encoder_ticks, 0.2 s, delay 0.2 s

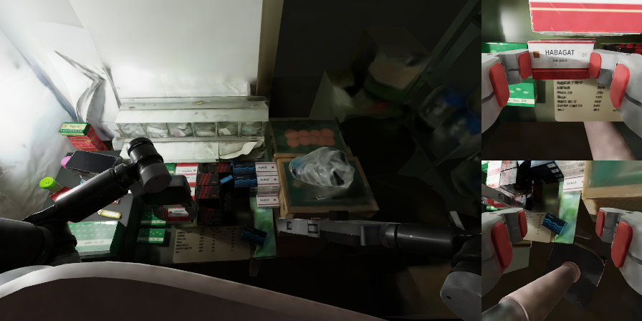R joints -96 97 -145 134 -3 -102 -147, 351 -102 209, 28 51 -82, 32 -85 -42, 106. L joints -102 -89 134 -89 -9 97 -59, 356 314 40, 0 0 -100, 22 -97 0, 76. Torso joints 210. Base. Head 12 54. Camera 79 17 878, 56 12 -82, 21 -98 0
961,3154,404,3573,2012,891,380,106,888,1030,3575,1036,1950,3150,1373,76,210,0,0,2048,2184,2661

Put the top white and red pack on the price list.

961,3154,404,3573,2012,891,380,106,888,1030,3575,1027,1950,3160,1372,74,210,0,0,2048,2183,2661
